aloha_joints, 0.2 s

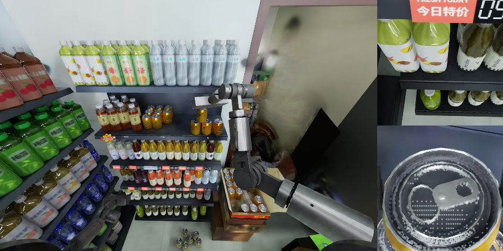R joints 165 -113 -77 -67 -34 86 -4, 758 -79 196, 79 17 -59, 21 -98 0, 57. L joints 72 86 -112 -36 29 8 -19, 628 541 -545, 73 1 -68, 1 -100 0, 96. Torso joints 358. Base. Camera 55 0 532, 83 1 -56, 0 -100 -1
[1.253, 1.495, -1.954, -0.625, 0.508, 0.133, -0.325, 1.00, 2.887, -1.971, -1.338, -1.161, -0.596, 1.501, -0.079, 0.59, 0.358, 0.000, 0.000, 0.000]

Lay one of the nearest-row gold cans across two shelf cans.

[1.253, 1.495, -1.954, -0.625, 0.508, 0.133, -0.325, 1.00, 2.885, -1.940, -1.397, -1.162, -0.539, 1.530, -0.045, 0.17, 0.358, 0.000, 0.000, 0.000]
